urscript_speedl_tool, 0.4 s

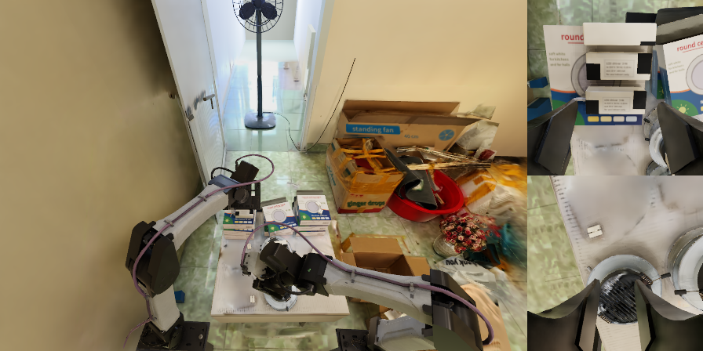R 14 728 212, -55 82 15, 23 -3 97, 36. L -79 669 477, 4 83 56, 100 -3 -2, 85. Camera 837, 0 72 69, 100 0 0

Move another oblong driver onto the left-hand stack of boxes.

speedl(in_tool([-0.022, -0.060, 0.137, 0.31, -0.13, -0.31]), a=5) # right
rq_move(149) # right
speedl(in_tool([-0.195, 0.159, -0.054, 0.15, -0.13, -0.21]), a=5) # left
rq_move(3) # left
